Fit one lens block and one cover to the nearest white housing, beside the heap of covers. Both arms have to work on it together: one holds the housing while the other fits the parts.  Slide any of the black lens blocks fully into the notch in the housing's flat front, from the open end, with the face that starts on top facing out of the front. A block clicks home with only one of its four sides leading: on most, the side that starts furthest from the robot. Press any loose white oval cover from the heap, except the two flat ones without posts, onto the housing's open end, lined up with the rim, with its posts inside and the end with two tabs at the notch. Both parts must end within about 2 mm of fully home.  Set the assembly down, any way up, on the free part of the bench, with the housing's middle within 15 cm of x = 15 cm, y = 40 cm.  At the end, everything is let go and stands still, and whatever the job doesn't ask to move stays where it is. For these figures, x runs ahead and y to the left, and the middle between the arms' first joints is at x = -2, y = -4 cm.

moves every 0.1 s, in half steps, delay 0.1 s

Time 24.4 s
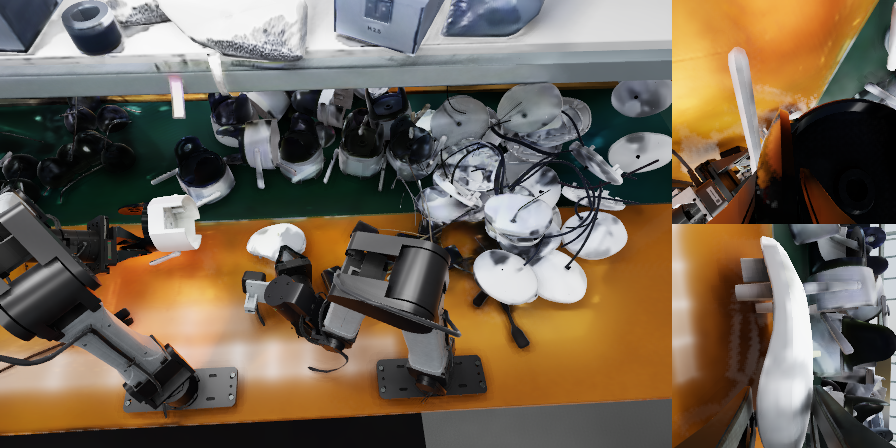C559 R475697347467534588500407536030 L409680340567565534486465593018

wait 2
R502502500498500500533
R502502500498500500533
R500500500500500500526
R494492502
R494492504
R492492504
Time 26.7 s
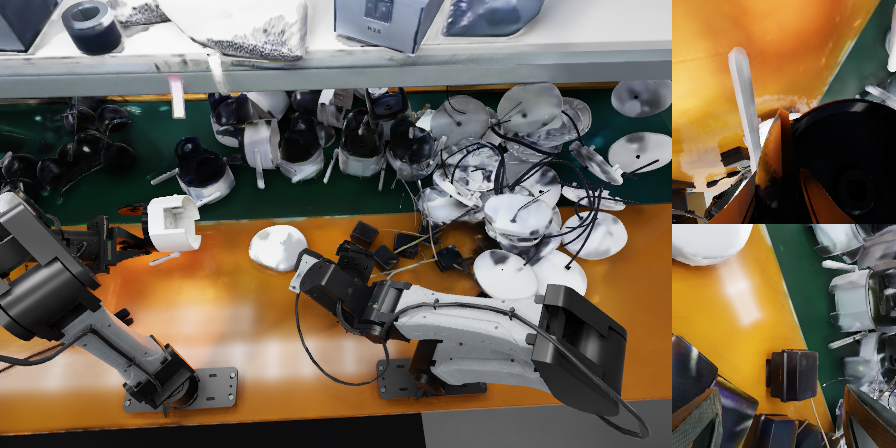C559 R509686340491560579532426560062 L409680340567566534486465593018

R531486512476516531500
R543488512472518529500
R534486510479514525500
R532484510481512527500
R543488512475516527500
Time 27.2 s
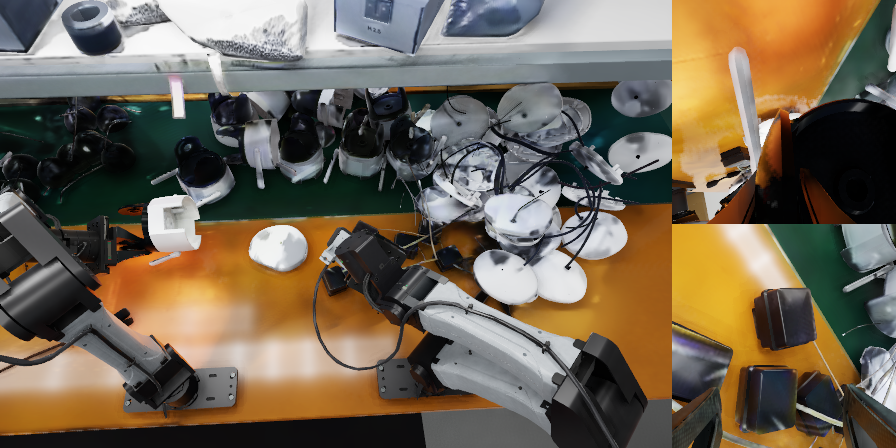C559 R521686342495571570552442563062 L409680340567566534486465593018

R533486512481512523500
R529484512481508525500
R541486512477510525500
R531484512483506521500
R529482514483504523500
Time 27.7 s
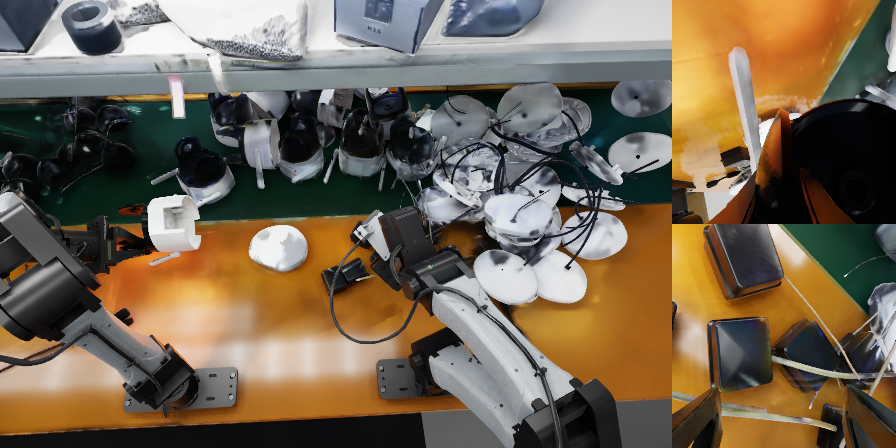C559 R535686344499580560571458557062 L409680340567566534486465593018

R539488514477506523500
R531488514483504519500
R531486518483502521500
R543486516481508523500
R535482520487506519500
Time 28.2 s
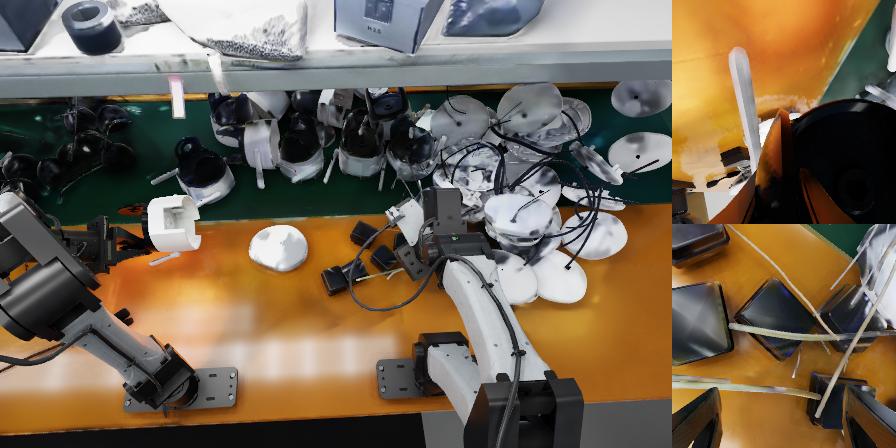C559 R545687345497589546581475553062 L409680340567566534486465593018

R535486520487506521500
R539484520485506521500
R541484522487506519500
R533490522491504518500
R525496519493504516500
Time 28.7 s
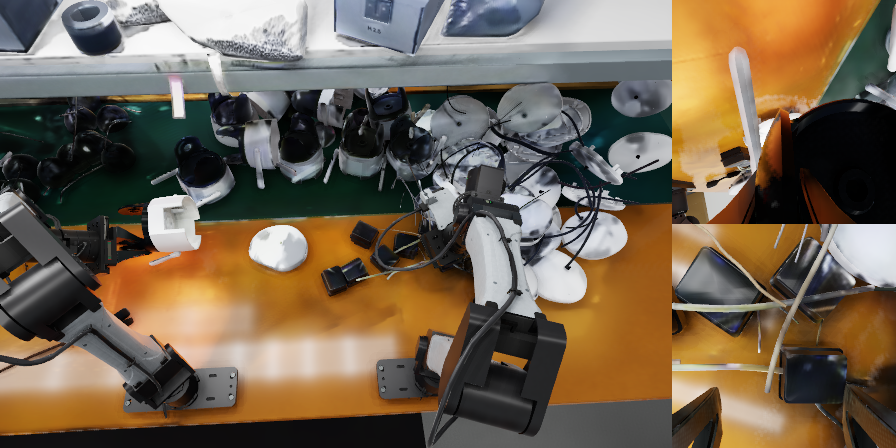C559 R557687347492594532589492544062 L409680340567566534486465593018

R523498517493502514500
R519498515495502512500
R511492515499500510500
R503496512504498508500
R497500512504496506500
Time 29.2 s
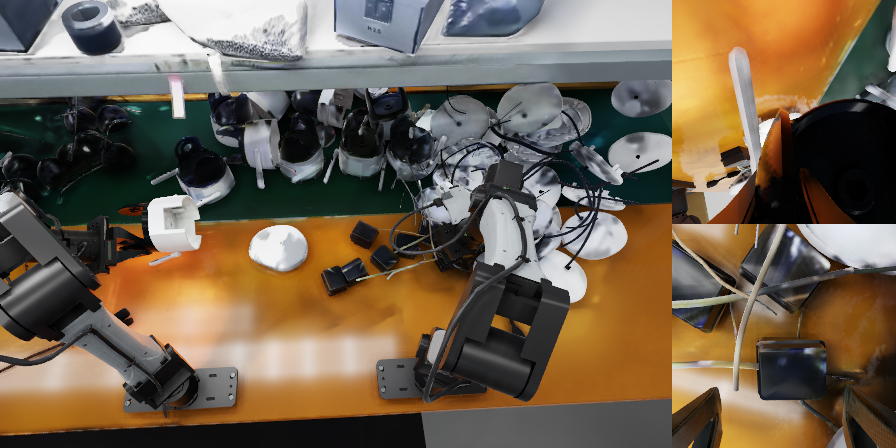C559 R561689348489596527591499540062 L409680340567566534486466593018

R497506510504496506500
R498512508504496506500
R496516504502496506500
R492518498500496506500
R492516496498496508500
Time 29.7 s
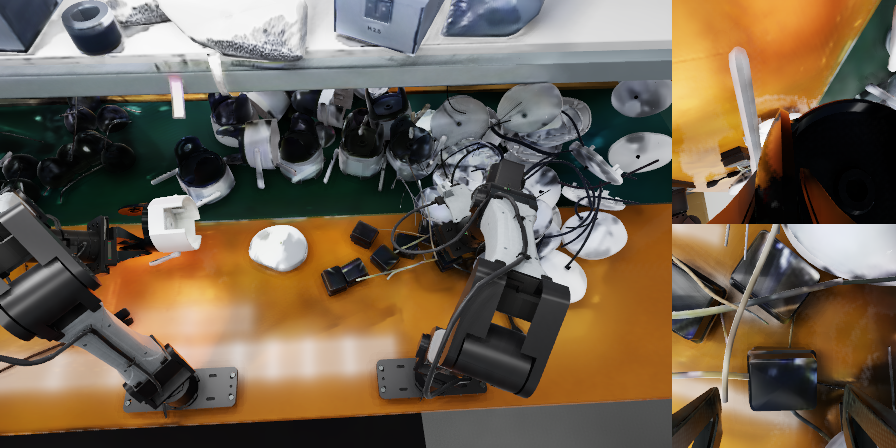C559 R562690350490595530591497541062 L409680340567566534486466593018

R492512496498496506500
R492508498498496506500
R492508498500496506500
R492508498500496506500
R494506498500496506500
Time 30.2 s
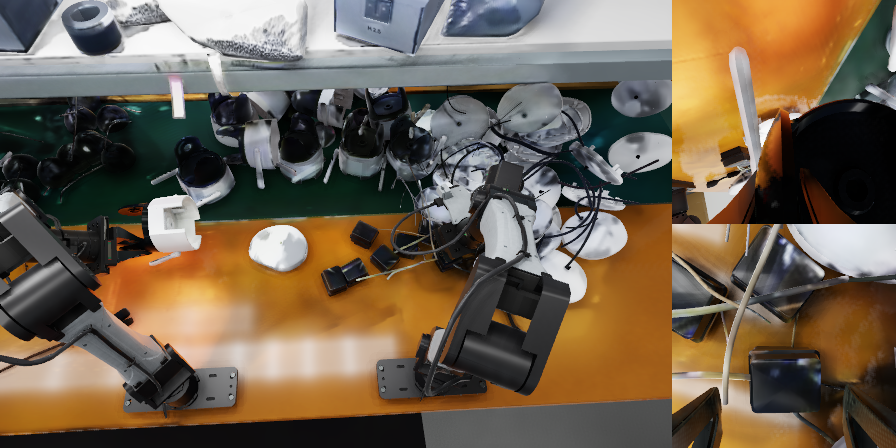C559 R561691350489595529591498541062 L409680340567566534486466593018

R496504498
hold
hold
hold
hold
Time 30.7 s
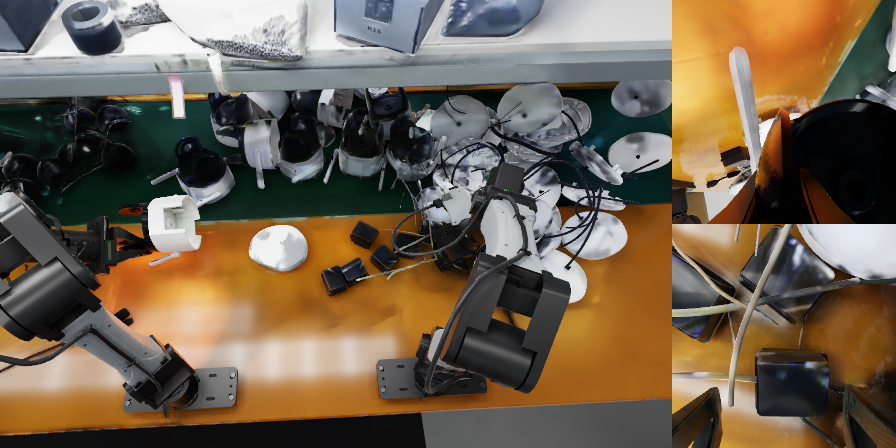C559 R560691349486595529590500543062 L409680340567566534486466593018

hold
R506514496
R510526495
R508524494
R504522496
R502520500
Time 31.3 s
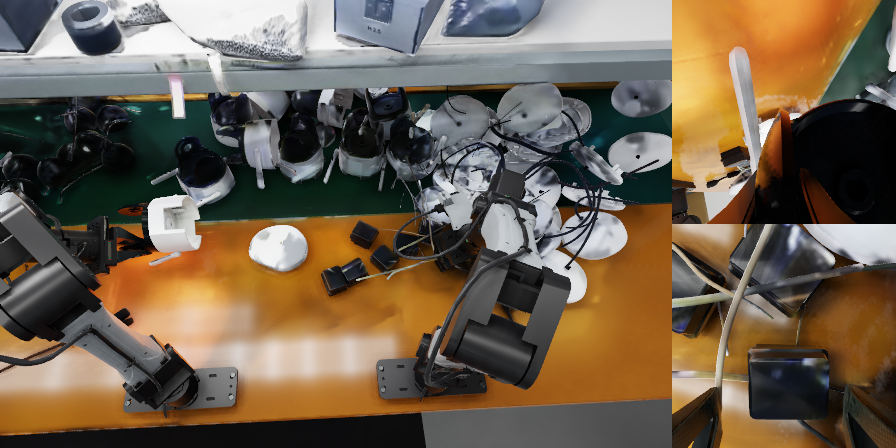C559 R562695349486595529591501542062 L409680340567566534486466593018

R502522500
R502520500
R502512500
R500510500
R500512502
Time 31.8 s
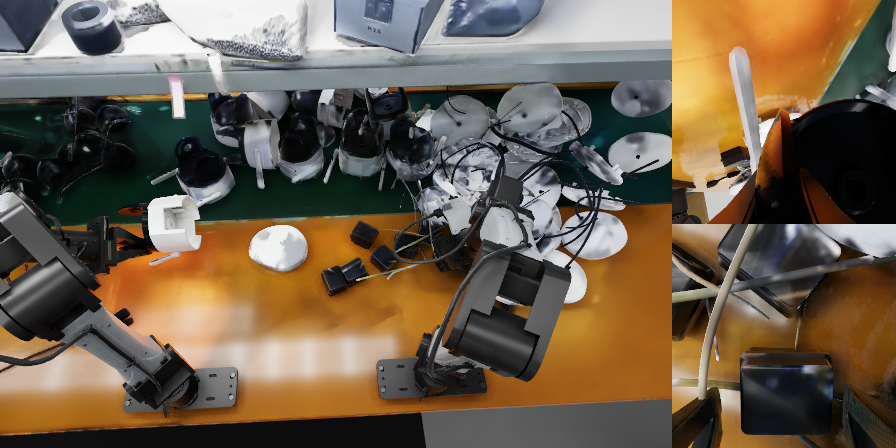C559 R562699349486595529591501542062 L409680340567566534486466593018

R500516502
R498514502
R498508500
hold
hold
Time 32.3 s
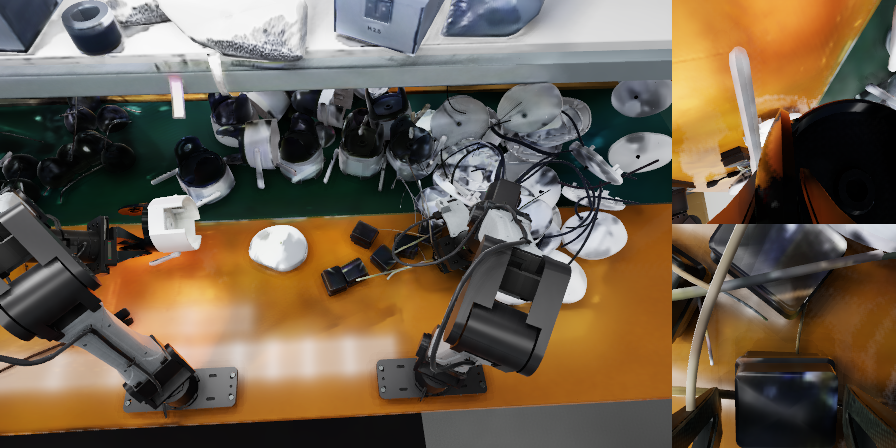C559 R562701349486595528591501542062 L409680340567566534486466593018

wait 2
R500498502500502500493
R500494502500502500493
R500496502
R500494502
R500494502
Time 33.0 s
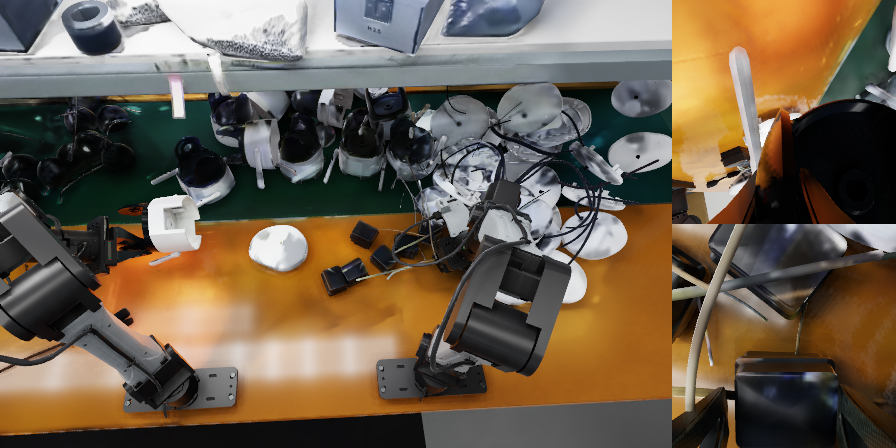C559 R562701349486595529591501542056 L409680340567566534486466593018

R500494502
R500494502
R500496502
R502496502
R502496502
R502496502
R502494504
R502494504
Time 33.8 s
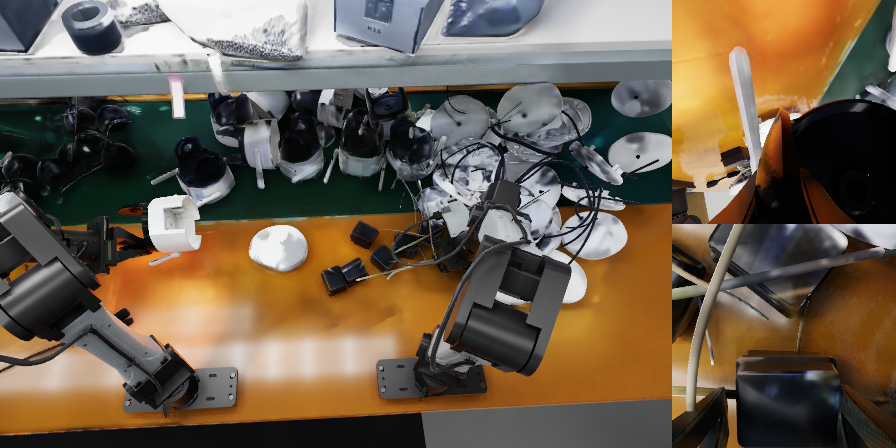C559 R562701348486595528591501541056 L409680340567566534486466593018

R504494504
R504494506
R504494506
R504494506
R502496504
hold
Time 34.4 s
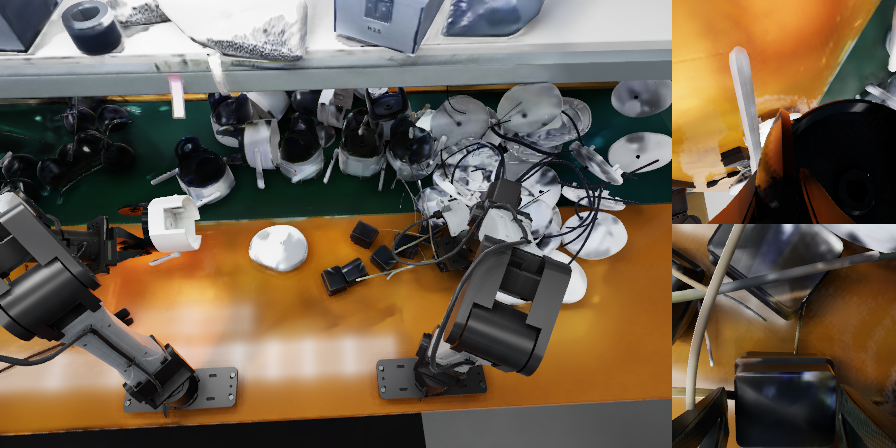C559 R562701349486595529591501541056 L409680340567566534486466593018

hold
hold
R502500500500500498470
R502500500500500498470
R502500498500500500485
R500502498500500500486
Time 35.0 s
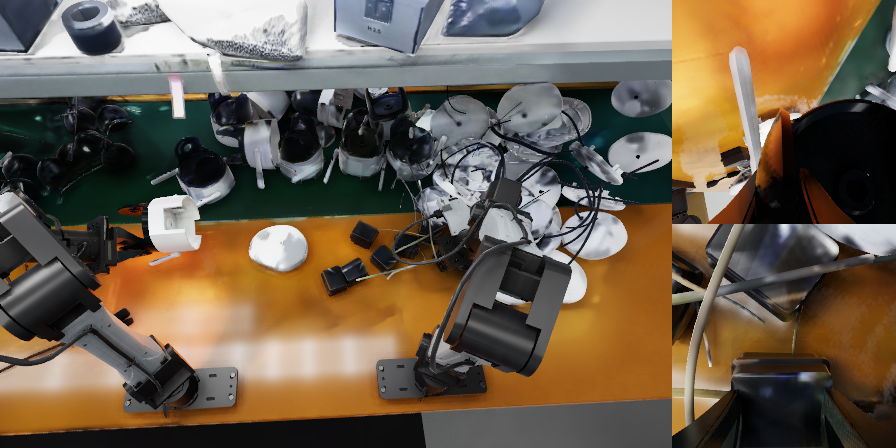C559 R562700349486595529591501541041 L409680340567566534486466593018

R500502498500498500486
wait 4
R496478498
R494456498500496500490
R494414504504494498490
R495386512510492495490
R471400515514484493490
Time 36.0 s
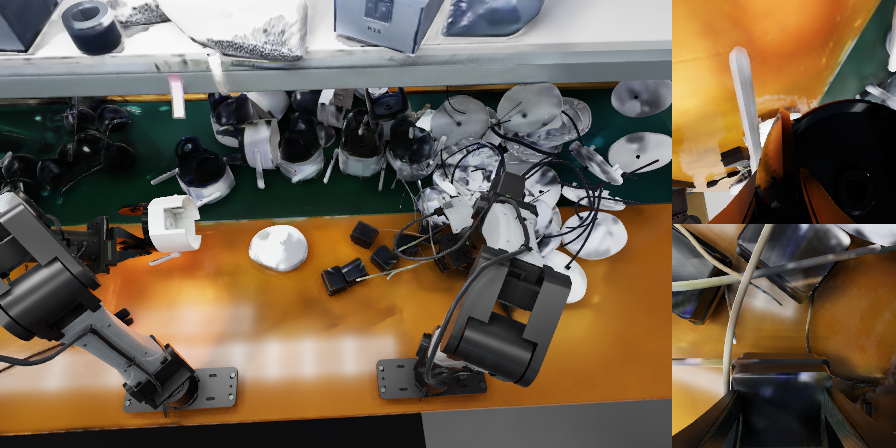C559 R561693346485596525590504543041 L409680340567566534486466593018

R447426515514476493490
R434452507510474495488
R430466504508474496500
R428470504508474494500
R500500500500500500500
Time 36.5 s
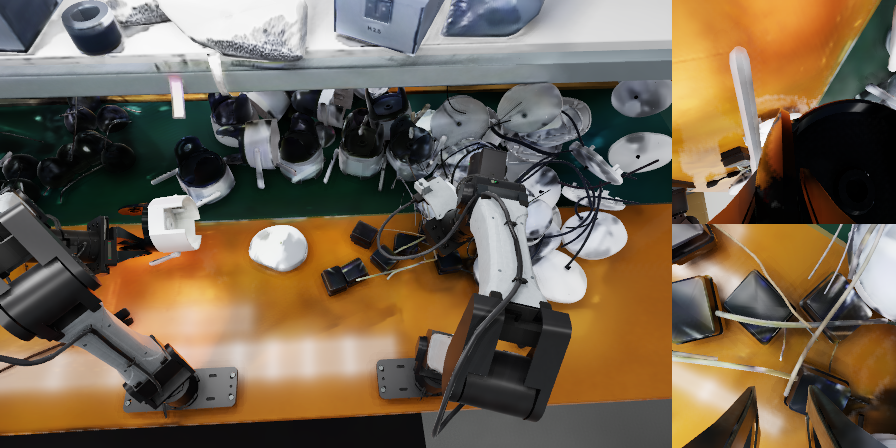C559 R547680348482594530578496562026 L409680340567566534486466593018

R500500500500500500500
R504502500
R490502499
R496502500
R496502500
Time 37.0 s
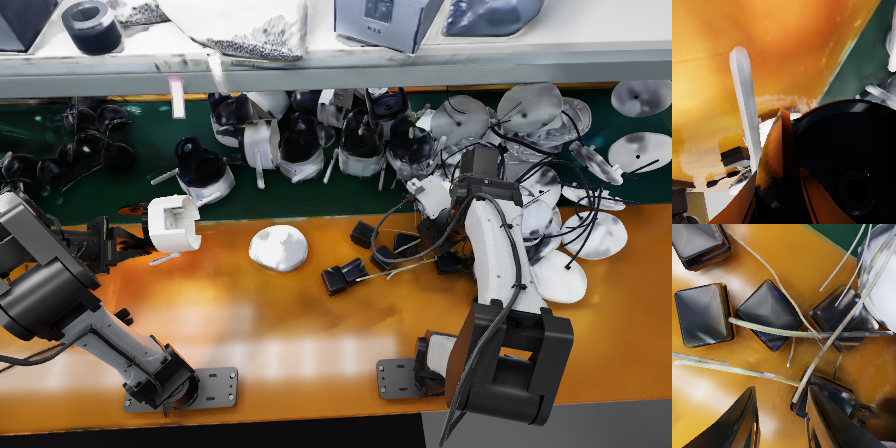C559 R548679348482594530579495561026 L409680340567566534486466593018

R496502500
R506510500494506500534
R514518499490514499534
R530532498482526497517
R542542496476536495500
R552546497474542493500
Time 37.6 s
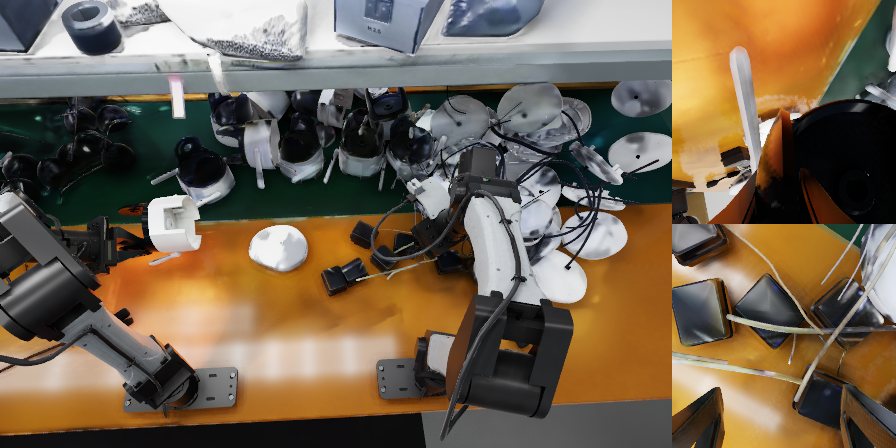C559 R549683348485596525582499557060 L409680340567566534486466593018

R554542497476542493500
R548534498482538493500
R542528502486534493500
R536522504488530493500
R532520502490526493500
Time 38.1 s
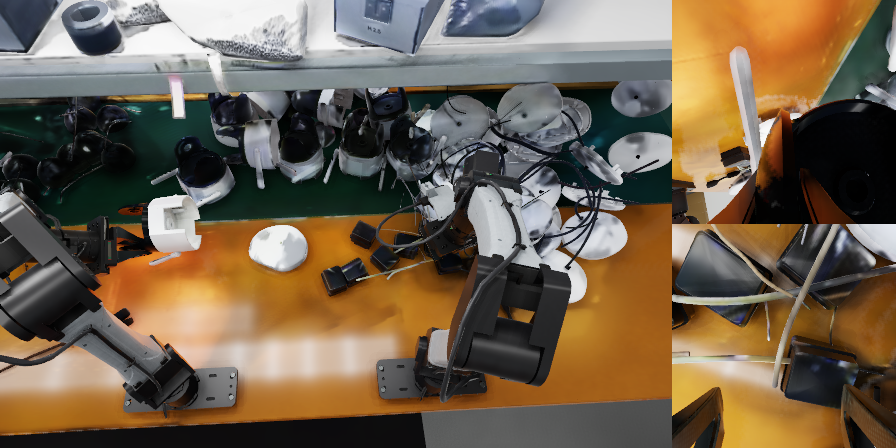C559 R555689346491598515591502541060 L409680340567566534486466593018

R530514504492522494500
R528510505494520496500
R526512505494518496500
R526512505494518496500
R526510505494518496500
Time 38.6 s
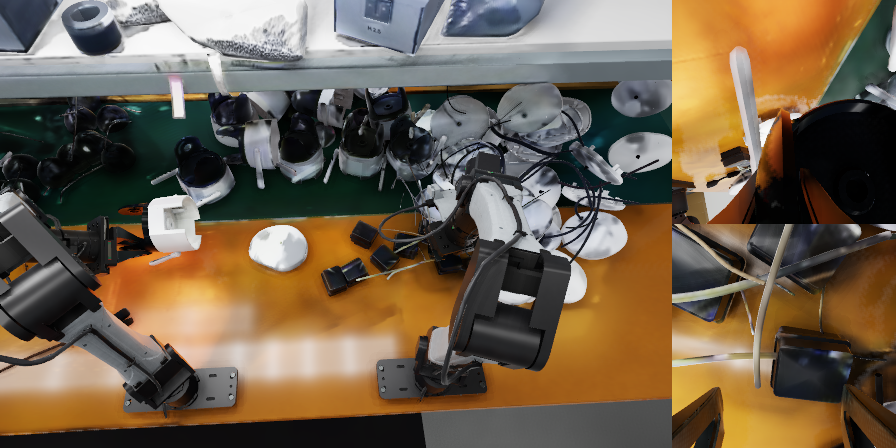C559 R558692346494599510595503532060 L409680340567566534486466593018

R522506507496514496500
R518502509498512496500
R516500507500510496500
R514502507500508496500
R514502507500506498500
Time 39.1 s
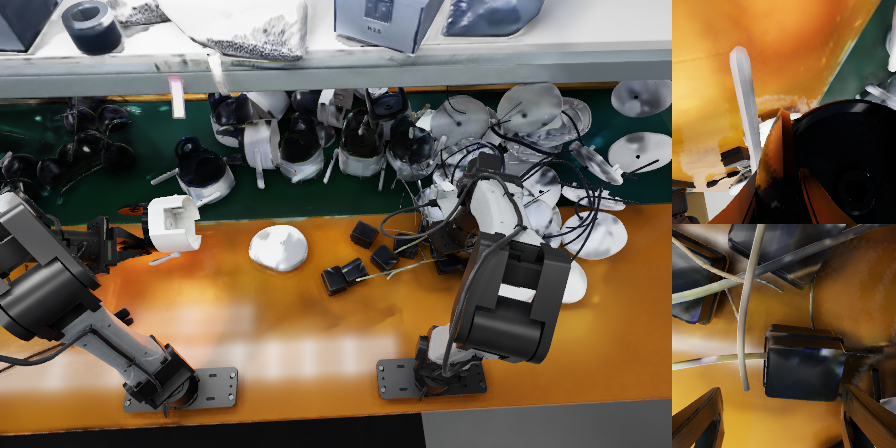C559 R559693346495600508596502528060 L409680340567566534486466593018

R514502507500506498500
R512500505
R506500502
hold
hold
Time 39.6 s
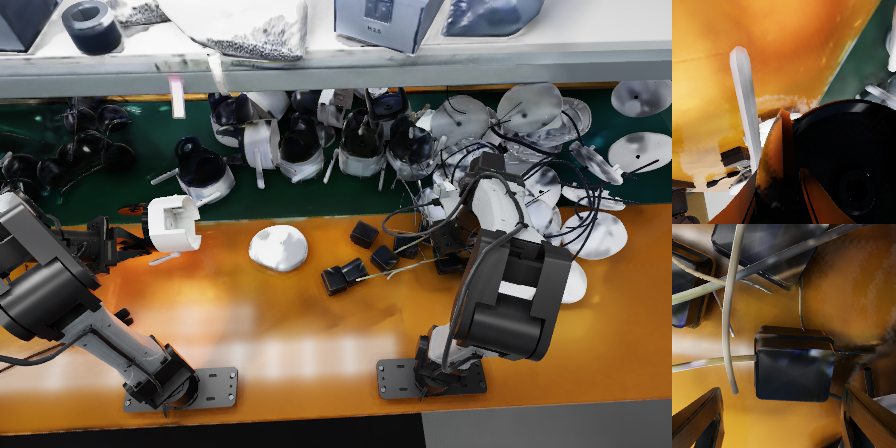C559 R561693347496600508597502526060 L409680340567566534486466593018

hold
hold
R504512502496504498500
R508522502490508497500
R506520500490508497500
R504520498492506498500
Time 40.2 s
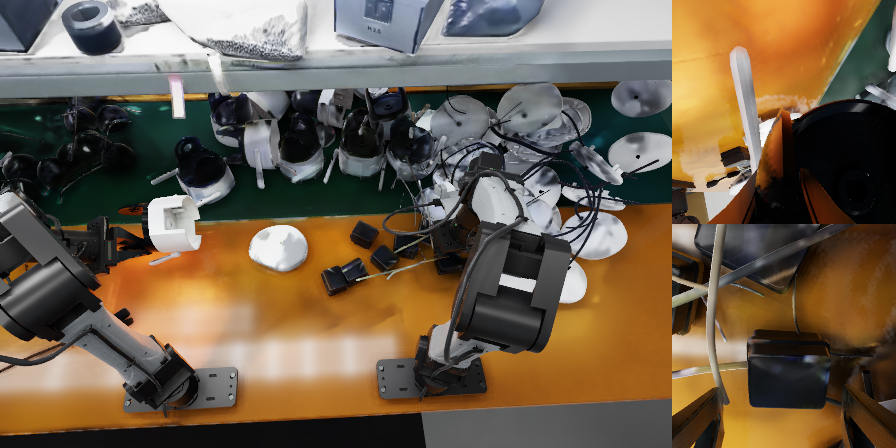C559 R562696347497600504597502523060 L409680340567566534486466593018

R504518500
R502520500496502498500
R498518494
R497520490
R495522490
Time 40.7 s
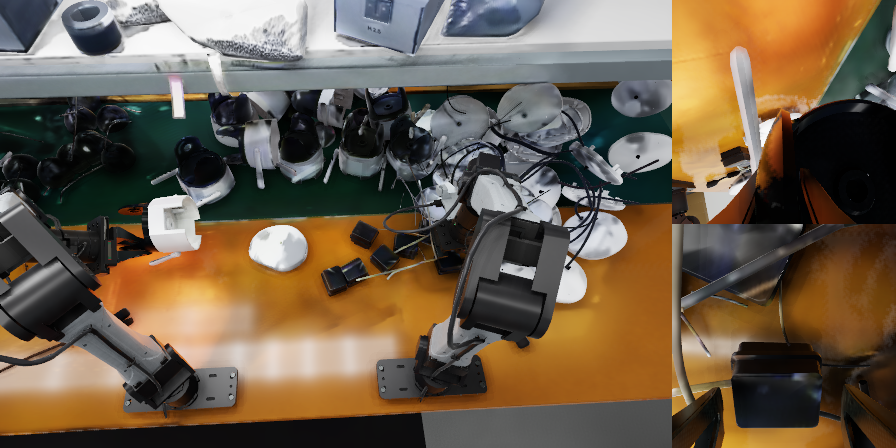C559 R563698349499600505598500521060 L409680340567566534486466593018

R493528486
R491530480492500502500
R489528475492500502500
R489522475492498502500
R489518475492498502500
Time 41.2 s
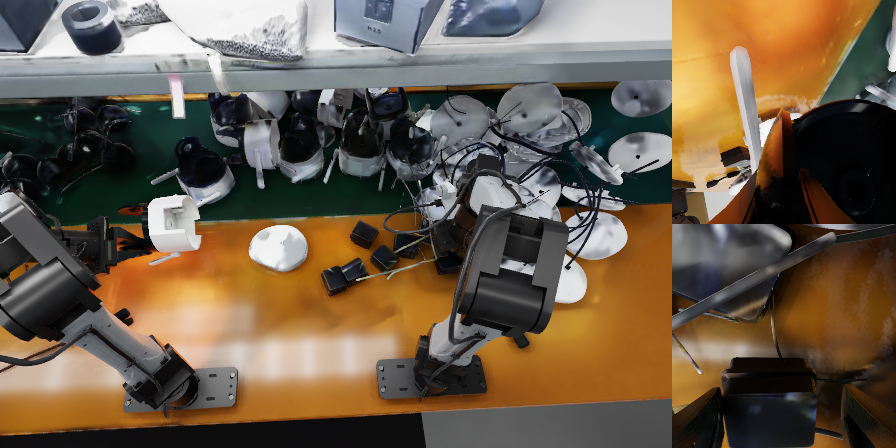C559 R564700350500600506598499520060 L409680340567566534486466593018

R491516478492498502500
R489516477492498504500
R489516477492498504500
R491514482494498502500
R493508488
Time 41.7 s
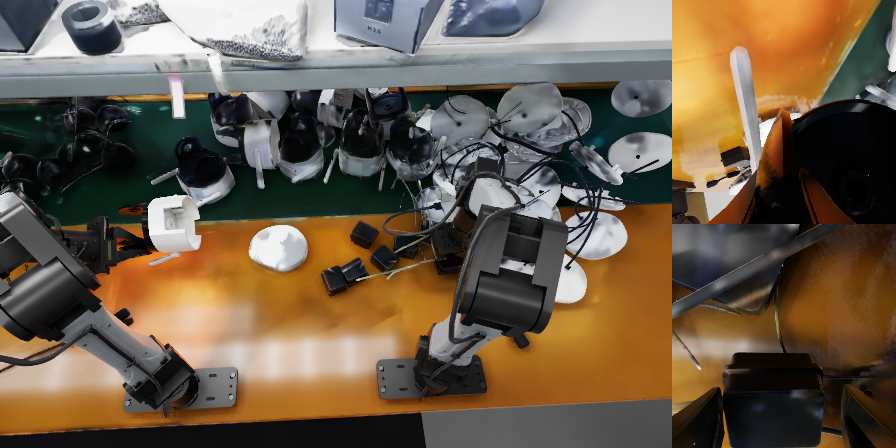C559 R563701348499600504598500520060 L409680340567566534486466593018

R496504494
hold
hold
hold
R500498500500500500465
R500498500500500500465
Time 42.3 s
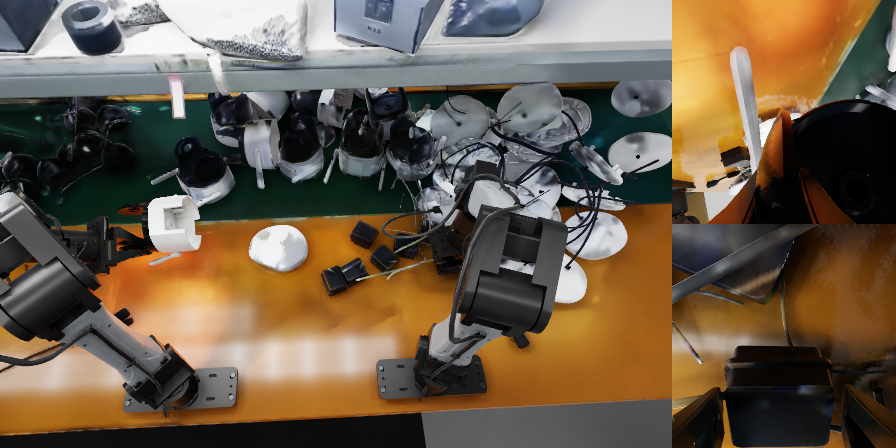C559 R563702347499600503598501520052 L409680340567566534486466593018

R500498500500500500483
R500498500500500500486
R500498500500500500486
R500498500500500500486
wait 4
R492480500
R482462497
R463462488504494500490
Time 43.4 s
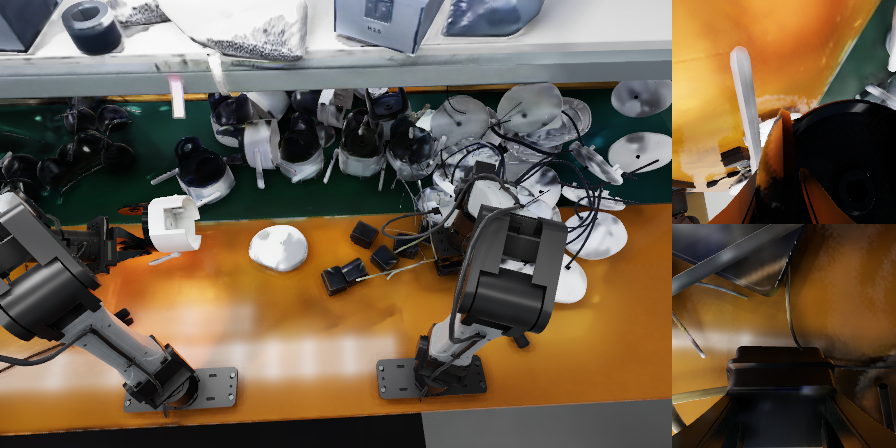C559 R561701344498600498598503520041 L409680340567566534486466593018

R454468492510494499490
R455478488510494499490
R457496474
R463502472500500500490
R469502476500500500490
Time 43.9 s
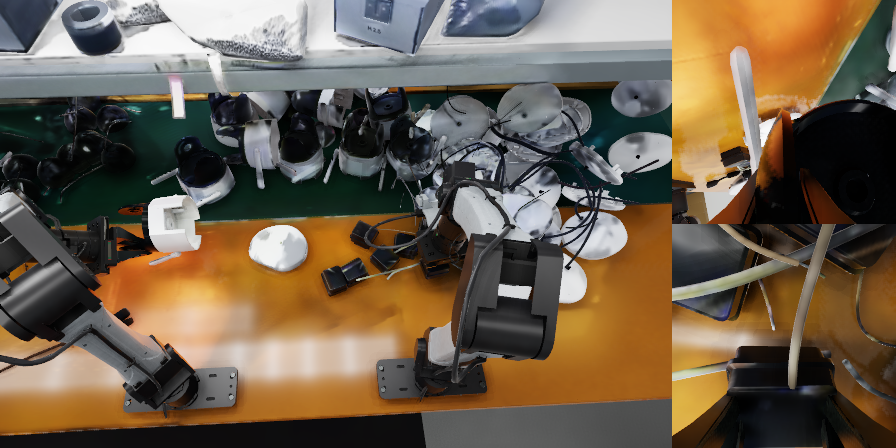C559 R553698342498600502596501527041 L409680340567566534486466593018

R481500485
R489504489
R493508490
R493512490
R494512496
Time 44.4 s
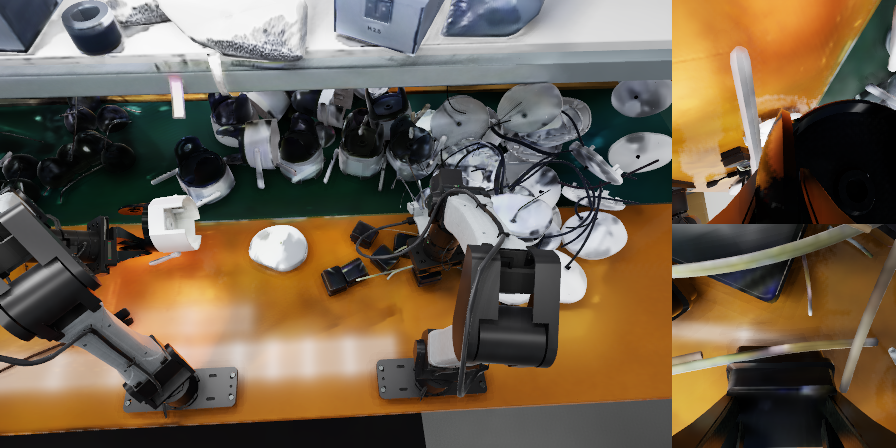C559 R549699338498600500596502527041 L409680340567566534486466593018

R496512500
R496514500
R498510500
R498504500
hold
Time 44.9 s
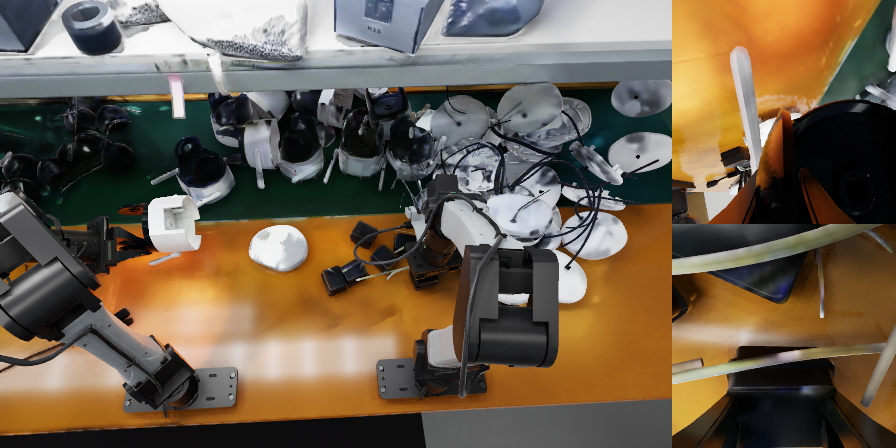C559 R548702338498600501596502527041 L409680340567566534486466593018

hold
hold
hold
hold
hold
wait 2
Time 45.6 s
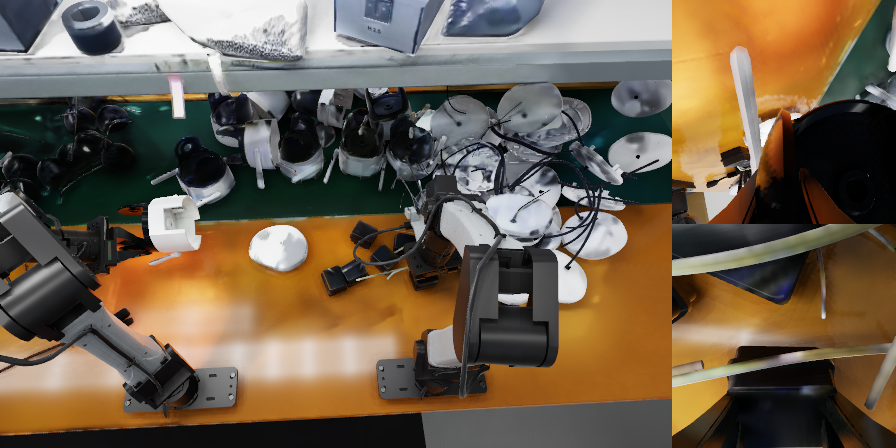C559 R548702338498600501596501526041 L409680340567566534486466593018

R500500502502498500525
R500500500502498500525
R500500500500498500516
hold
hold
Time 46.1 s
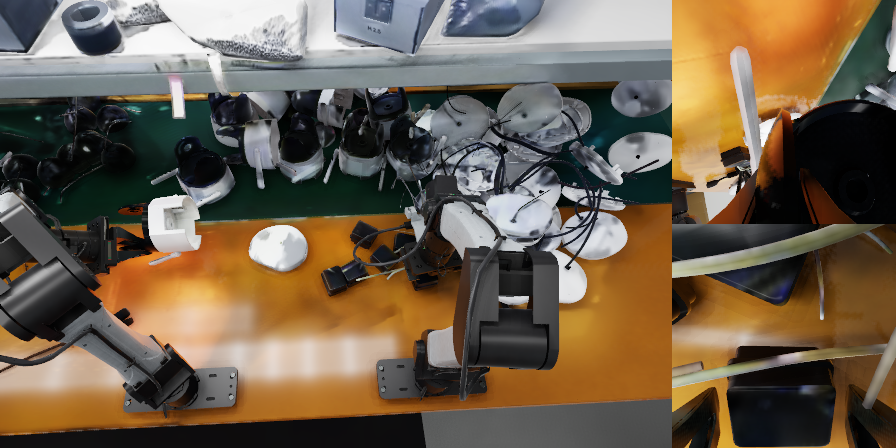C559 R548702338499600502596501526064 L409680340567566534486466593018

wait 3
R500482500508500502500
R500464500516500505500
R500462498530500508500
R500472494538500510500
R499484488541500514500
R495488490543498516500
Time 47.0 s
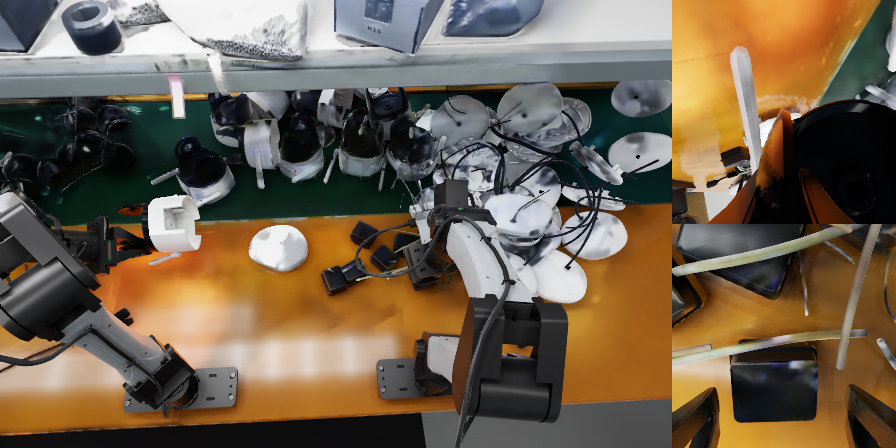C559 R549696338498598520596497526064 L409680340567566534486466593018

R493490490543496518500
R491492489543494520500
R488492491541492518500
R484492493537490518500
R482492497529490516500
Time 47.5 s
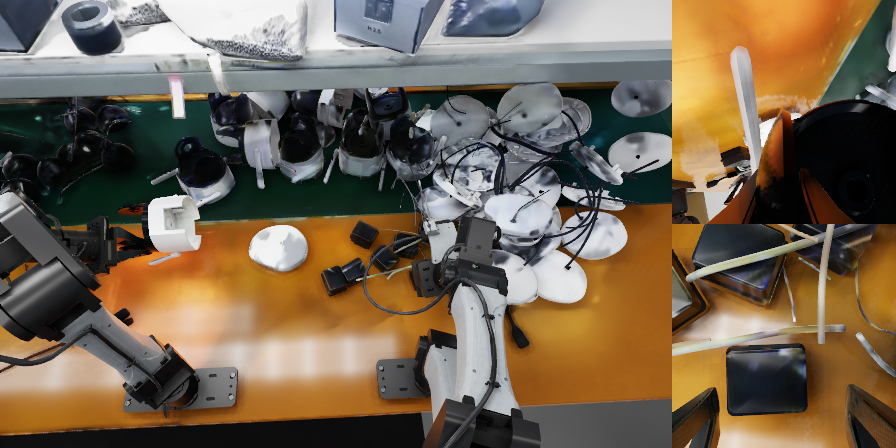C559 R551694336491585552597495524064 L409680340567566534486466593018

R482494499523492515500
R484494501515492511500
R486498501507494510500
R490498501504496508500
R492500500504498506500
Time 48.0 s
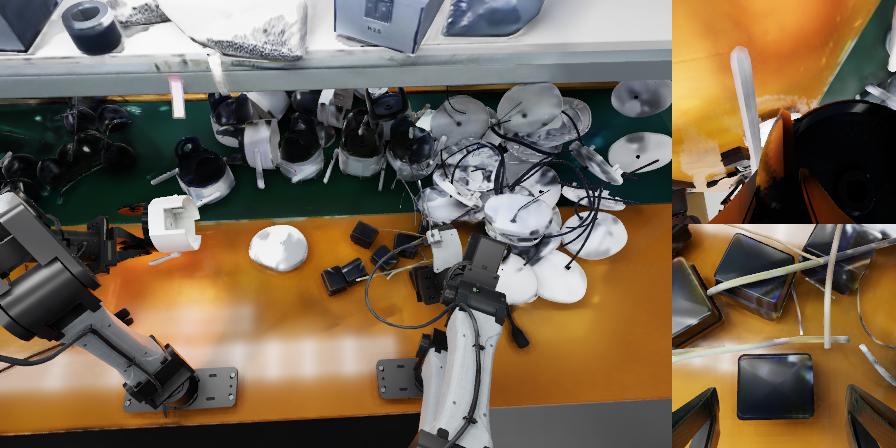C559 R549693336487579560596496526064 L409680340567566534486466593017

R494500500502498506500
R494502500502498506500
R494502500
R496502500
hold
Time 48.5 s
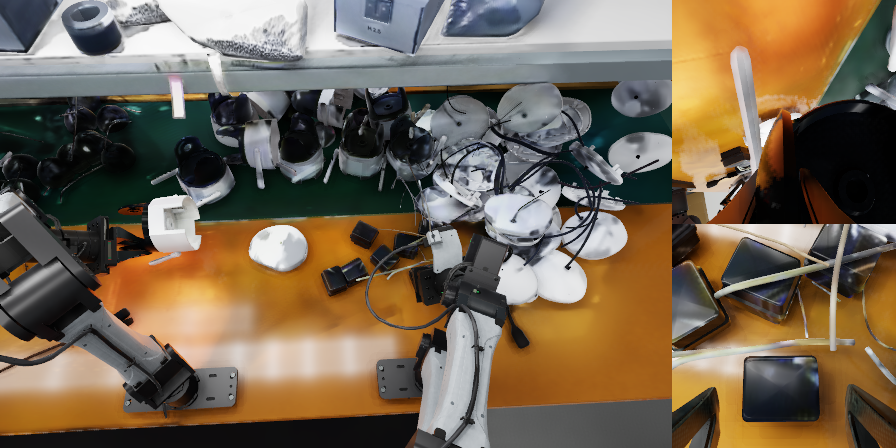C559 R549693336484578561596498527064 L409680340567566534486466593017

hold
hold
hold
hold
R500512502
R498522502
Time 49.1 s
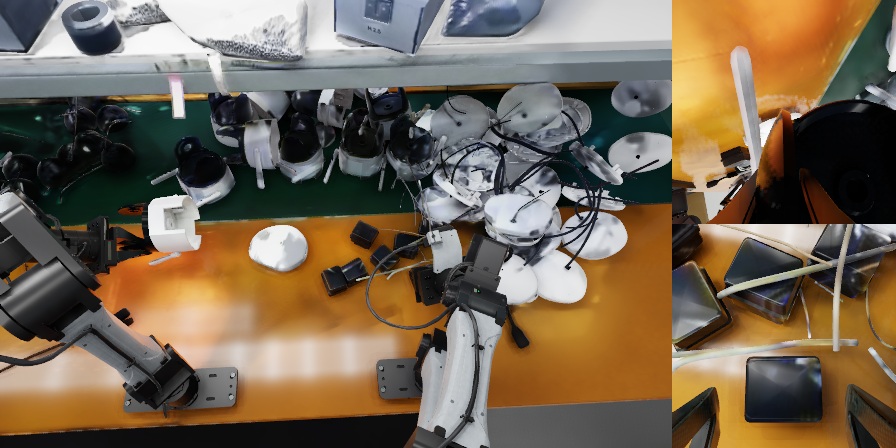C559 R549693336484577561596498527064 L409680340567566534486466593017

R496530498
R496528498
R498522500
R498522500
R496522498
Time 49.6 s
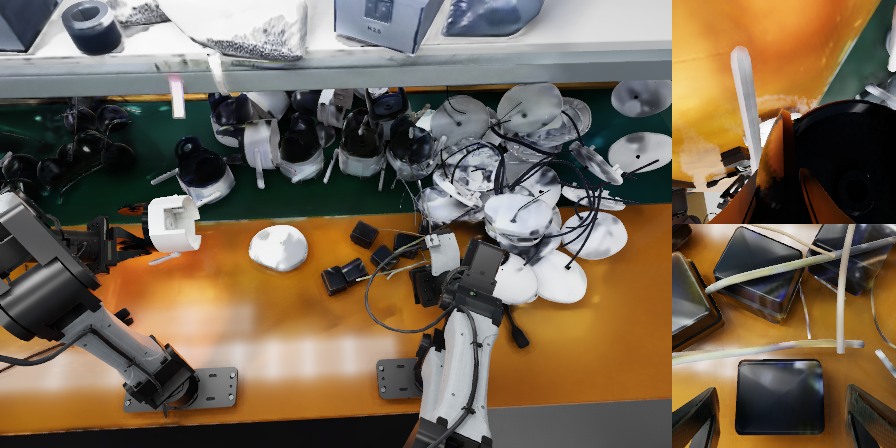C559 R549698337484577562596498527064 L409680340567566534486466593017

R496522498
R498518498
R500512498
R500508498
R500504498
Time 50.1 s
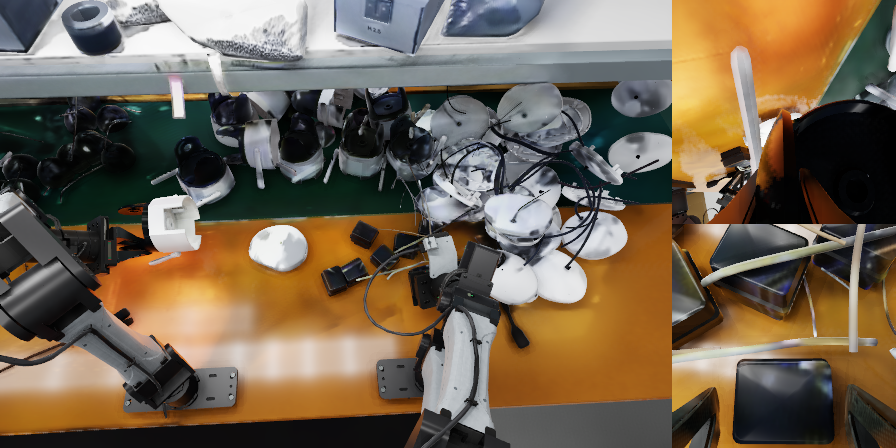C559 R548700337483577562596499528064 L409680340567566534486466593017

R500504498
R500504498
R502504498
R502504498
hold
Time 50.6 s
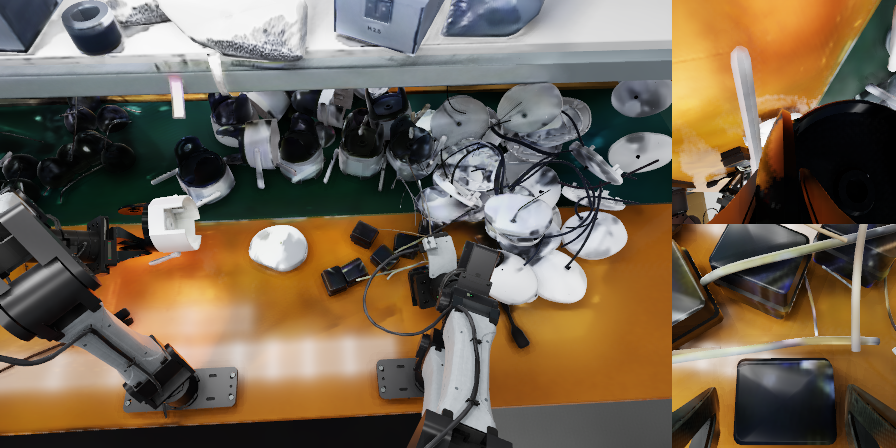C559 R548701337484578561596499527064 L409680340567566534486466593017

hold
hold
hold
R500498500500498500461
R500498500500498500461
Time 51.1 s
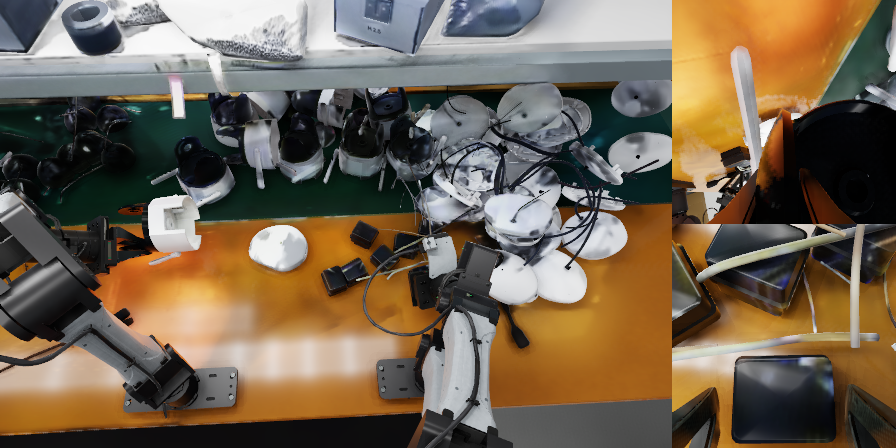C559 R548701336484578561596499526044 L409680340567566534486466593017

R500498500500498500482
R498498500500498500486
R498498502502498500486
R500498502502498500486
hold
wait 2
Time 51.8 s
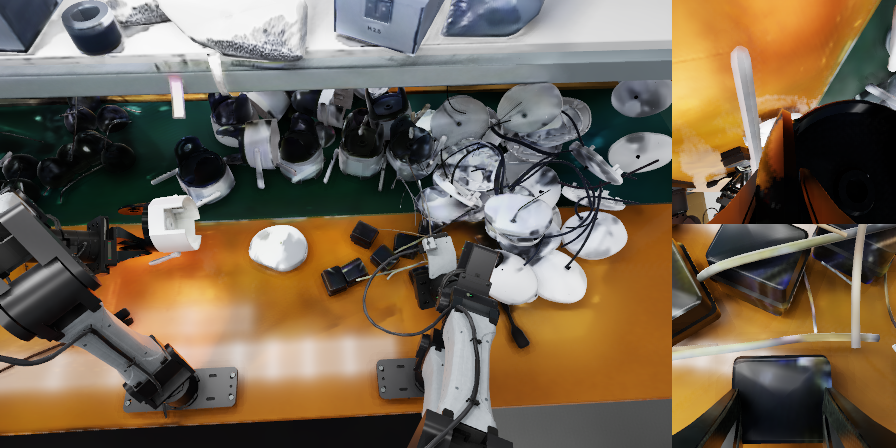C559 R548701336484578560596498527041 L409680340567566534486466593017

hold
R498474500502496502490
R500450500502494500490
R496406506506486498490
R495370518514480493490
